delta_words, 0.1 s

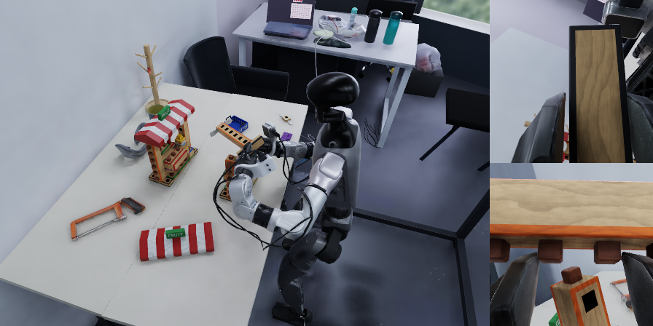R -1 743 848, -83 -41 -36, -50 28 82, 45. L 23 695 782, 20 -4 98, 39 92 -4, 31. Camera 972, 0 70 72, 100 0 0

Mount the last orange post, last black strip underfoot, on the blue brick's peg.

R down 2 tipright 1 close 12 L up 2 tipaway 0 open 19
